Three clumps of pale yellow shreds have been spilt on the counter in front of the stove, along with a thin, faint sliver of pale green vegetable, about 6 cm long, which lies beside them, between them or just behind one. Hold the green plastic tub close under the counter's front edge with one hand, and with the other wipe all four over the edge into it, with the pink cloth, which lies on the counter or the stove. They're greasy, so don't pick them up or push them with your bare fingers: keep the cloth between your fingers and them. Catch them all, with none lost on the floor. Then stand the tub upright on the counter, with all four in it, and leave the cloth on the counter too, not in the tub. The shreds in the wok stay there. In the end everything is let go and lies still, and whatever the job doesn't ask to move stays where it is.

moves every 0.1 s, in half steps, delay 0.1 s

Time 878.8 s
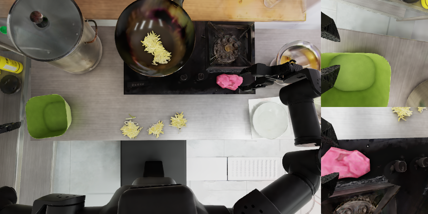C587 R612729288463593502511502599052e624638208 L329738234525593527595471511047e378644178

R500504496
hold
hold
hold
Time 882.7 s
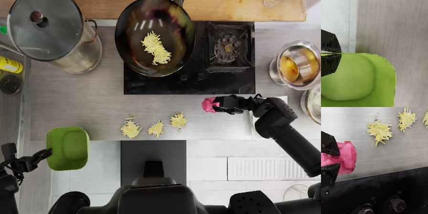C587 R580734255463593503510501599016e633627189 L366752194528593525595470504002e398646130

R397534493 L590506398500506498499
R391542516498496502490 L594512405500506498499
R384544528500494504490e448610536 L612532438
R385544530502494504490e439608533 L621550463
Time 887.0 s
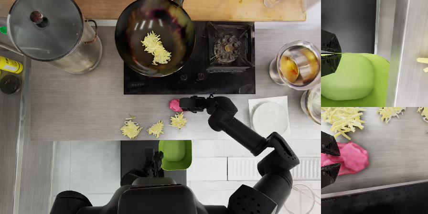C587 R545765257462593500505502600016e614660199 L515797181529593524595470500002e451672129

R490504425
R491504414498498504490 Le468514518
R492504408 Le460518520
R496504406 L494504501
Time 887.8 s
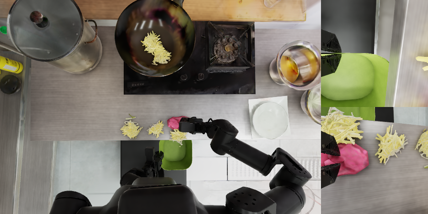C587 R542765225460592501504501600016e622654184 L515796180529593524595470501002e447674132

R495502416 L498502504
R498502424
R502502478498502500490 L498500496
R505502530498506500490 L498500496e469514525
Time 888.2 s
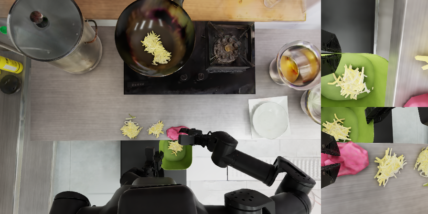C587 R541765213459591499504503600016e624653179 L515797181529592524595470499002e443676134

R505502588502510498490 L482500502e456512525
R503500620504512498490 L468502503
R484500632506512497490e457552533 L442500500
R465500626506510495490e444562538 L426498500
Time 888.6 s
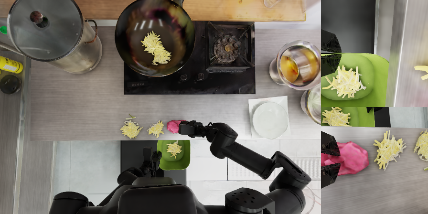C587 R541765231460592500511504599016e618658185 L510796181530592525595469499002e435676136

R428498600504506498490 L401500498
R406498582 L397500499
R386496546502496500490 L401500500
R377496519502494500490 L409500500
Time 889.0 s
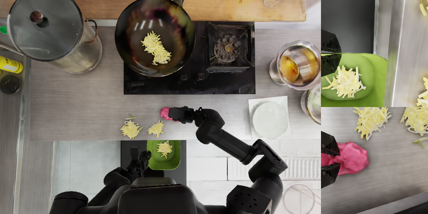C587 R529766245462593503514503599016e607668192 L493797182530592524595470499002e424673136

R391496498502492502490 L434498499
R413496491500492502490 L450498499
R455496497e466518504 L476498499
R480496500e485510496 L488498499
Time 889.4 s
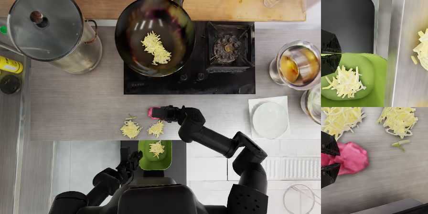C587 R511765245463593501510503600016e595675198 L481796182529592524595470498002e417669136

R496500500 L498498500
hold
R496498502
R496498500
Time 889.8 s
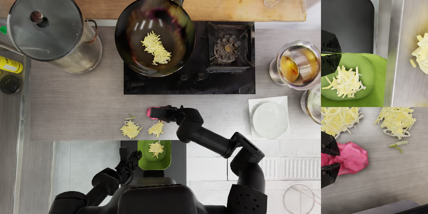C587 R510766245463593501509503600016e594676198 L480796182529592524595470499002e416669136

R496498500
R496498500
R496498502
hold
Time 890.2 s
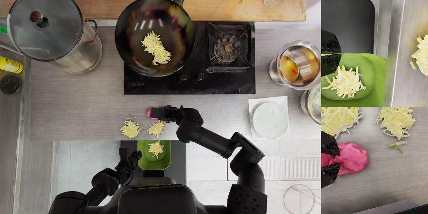C587 R510765245462593501509503600016e594676198 L480796182529593524595470500002e416669136

hold
hold
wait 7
R497500476500500502490
R495500454500500504490
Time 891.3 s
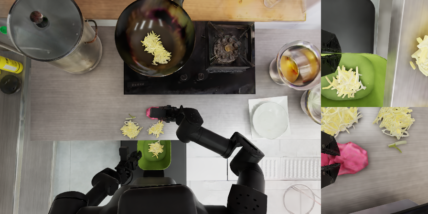C587 R509765245462592502509502600016e594676197 L480796182529593524595470500002e416669136

R496504428499500506490
R499504420499500506490
R499504412497500506490
R497506412
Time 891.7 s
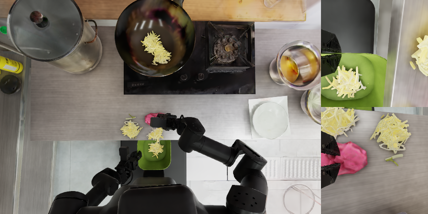C587 R508764233458591503509501600016e597676189 L480796182529593524595470500002e416669136

R497506412498500504490
R494504408499500506490e517494434
R497506416497500506490
R498506424496500504490
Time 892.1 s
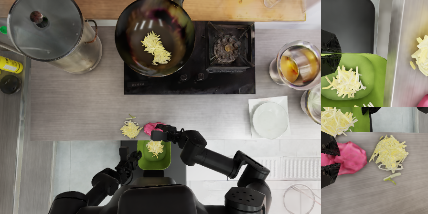C587 R506764219454589504509500600016e601676179 L480796182529593524595470500002e416669136

R504504479
R503504526498502500490
R499502583 L490500499
R496500609500506500490 L478500498
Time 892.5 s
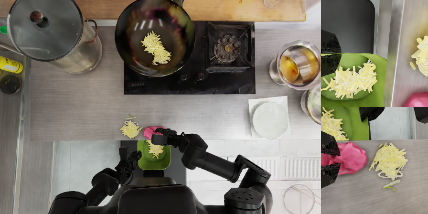C587 R505765217452588503510502600016e600676177 L480796182529593524595470500002e415669136

R489500626504508500490e457522551 L454502499
R481500623504506500490e449520554 L439502498
R459500609 L422502500
R451500610 L413500499
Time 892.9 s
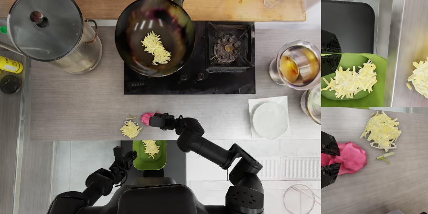C587 R500765241452588505513502599016e590679189 L469796182530592524595469500002e409665137

R432500594502496502490 L407500500
R416500577502492502490 L407502498e472472497
R401498549500486500490 L417502497e479476496
R393498530500482500490 L425502494
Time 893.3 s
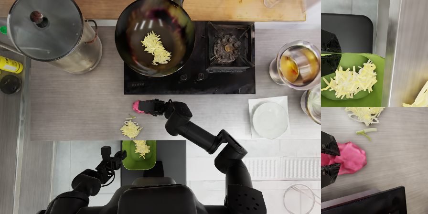C587 R487765256451587504509501600016e578681201 L455796183530592525595469499002e403661138

R407498510502484502490 L445502494
R428498502502488500490 L457504497
R464502498500492500490 L477502496
R486500499 L488502497
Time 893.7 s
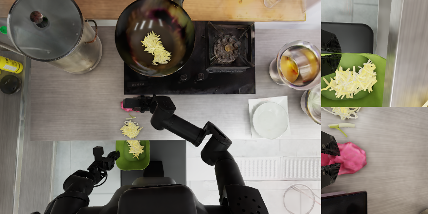C587 R471765258450587500500500600016e564680209 L445796182529592524595470499002e400658138

R504502500 L496500496
R504502496 L498500496
R504502496 L498500498
R502502498 L496500500
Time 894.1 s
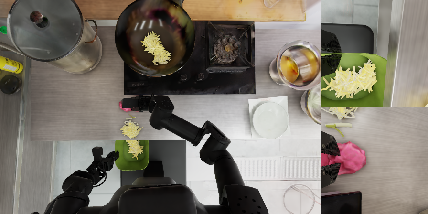C587 R470765258450587499499500600016e563679210 L445796182529592524595470500002e400658138

hold
hold
hold
hold
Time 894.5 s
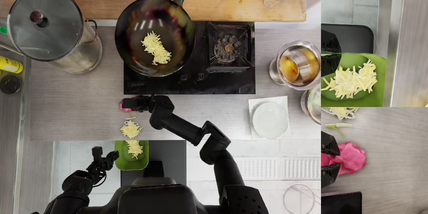C587 R470765258450587499499500600016e563679210 L444796182529593524595470500002e400658138

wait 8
R500500478498500498490
R501500454496500496490
R497500436
R497500430496500500490
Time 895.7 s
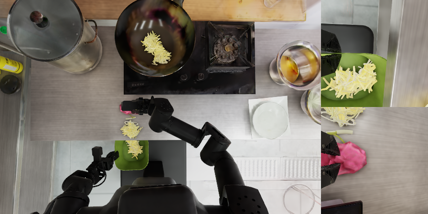C587 R470765251452588498499502600016e564681207 L444796182529593524595470500002e400658138

R498502428
R501502430
R500502428e521508472
R500502426498498500490e521508472
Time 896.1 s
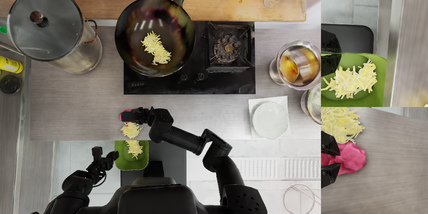C587 R470765240451587497499503600016e567683201 L444796182529593524595470500002e400658138

R500500428
R500502428496500502490
R500502426
R502502427
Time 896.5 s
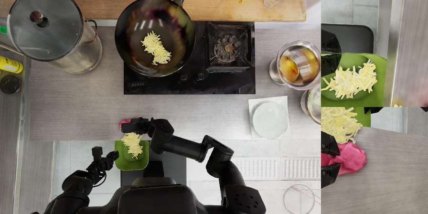C587 R470765226451587496499504600016e570684194 L444796182529593524595470500002e400658138

R500502424
R500502424
R501502430496498500490
R501502436
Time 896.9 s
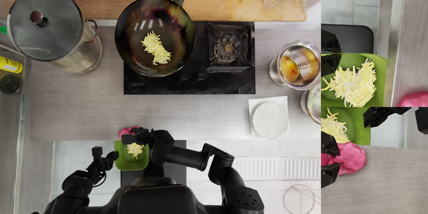C587 R469765211450586494498505600016e573685187 L444796182529593524595470500002e400658138

R524502477
R543502509
R571504545502502496490
R589504561503502494490
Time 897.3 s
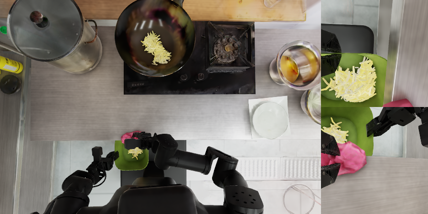C587 R474764209450586493497507600016e578685185 L444796182529593524595470500002e400658138

R598504568503502494490
R598504568503502494490
R598504568503502494490
R598502566503502494490
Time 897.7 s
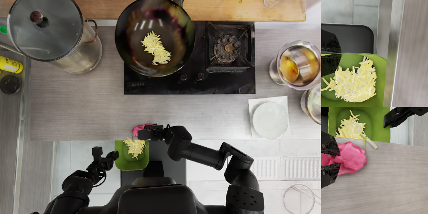C587 R491765220452588493497506600016e590680188 L444796182529593524595470500002e400658138

R583502558503502494490
R567502547
R535500526
R518502514e503500494
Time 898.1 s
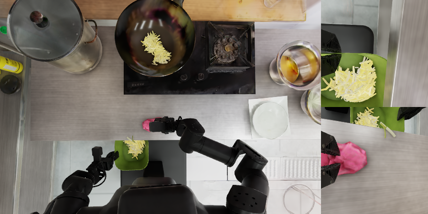C587 R505765229455589495498505600016e598676190 L444796182529593524595470500002e400658138

R502500504e497504492
hold
hold
hold
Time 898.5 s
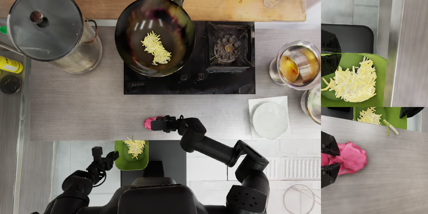C587 R507765230455589495498505600016e599675190 L444796182529593524595470500002e400658138

hold
hold
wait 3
R476500501
R452500499502496500490
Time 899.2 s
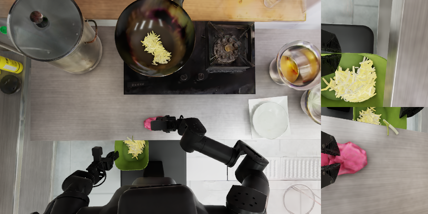C587 R506765230455589495498504600016e597676190 L444796182529593524595470500002e400658138

R415500493502490500490
R392500491502486500490
R378500487502486500490
R378500489502486500490
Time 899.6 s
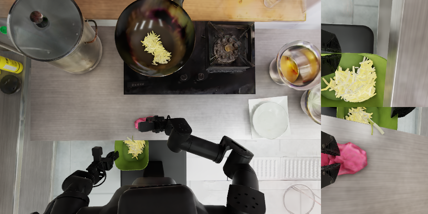C587 R486765229456590494491502600016e583681195 L444796182529593524595470500002e400658138

R401500474502488500490
R426500464502492498490e437512497
R457500452
R472500441
